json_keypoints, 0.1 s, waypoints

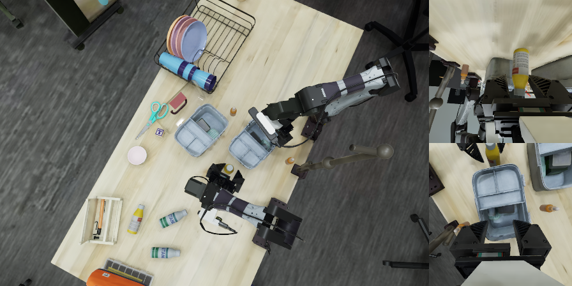R 173 -52 128, 21 41 -89, 89 -46 0, 66. L 239 135 75, -6 -63 -77, 100 -1 -6, 56. Camera 239 257 1244, 9 -16 -98, -90 -45 -1
{"right": {"points": [147.8, -100.5, 235.0, 134.8, -31.8, 128.4, 211.3, -71.2, 128.4]}, "left": {"points": [245.8, 210.9, 167.5, 276.9, 134.7, 72.3, 201.2, 135.5, 77.1]}}

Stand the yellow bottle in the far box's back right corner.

{"right": {"points": [178.0, -48.4, 250.3, 165.8, 34.5, 154.3, 245.5, 2.0, 154.6]}, "left": {"points": [233.1, 224.5, 225.7, 271.1, 148.1, 133.1, 194.9, 147.8, 133.5]}}
